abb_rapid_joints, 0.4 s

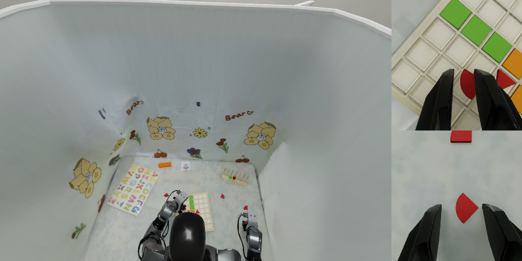R joints 1 -29 -30 -27 20 79 22, 199 -317 28, 53 -7 -84, -14 -99 0, 39. L joints -37 24 -20 -18 -7 85 -31, 284 58 27, 34 -44 -83, -70 -71 9, 19. Camera -47 -3 1096, 66 1 -75, 3 -100 2
T_ROB_R: MoveAbsJ [0.6,-28.5,-30.1,-27.1,20.2,78.6,21.8], vmax, fine, tool0;
T_ROB_R: g_MoveTo 38.5;
T_ROB_L: MoveAbsJ [-37.4,23.8,-20.1,-18.1,-6.9,84.9,-31.4], vmax, fine, tool0;
T_ROB_L: g_MoveTo 18.8;

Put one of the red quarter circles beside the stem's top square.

T_ROB_R: g_MoveTo 38.0;
T_ROB_L: MoveAbsJ [-30.5,17.3,-15.9,-26.6,-3.9,87.8,-24.1], vmax, fine, tool0;
T_ROB_L: g_MoveTo 30.6;
